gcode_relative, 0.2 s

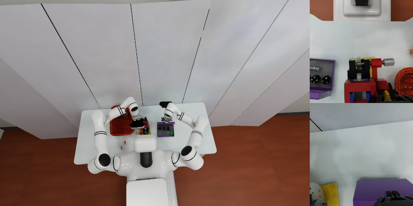R 381 -168 144, 22 -1 -98, -4 -100 0, 4. L 339 62 189, 0 -4 -100, -2 100 -4, 20. Camera -178 -34 1420, 50 -3 -87, -7 -100 0

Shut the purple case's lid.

T1 G91 G1 X-30.7 Y1.5 Z-13.6 A0.1 B0.0 C0.0 S4.2
T2 G91 G1 X-1.3 Y0.6 Z-0.8 A0.0 B0.2 C0.1 S20.5
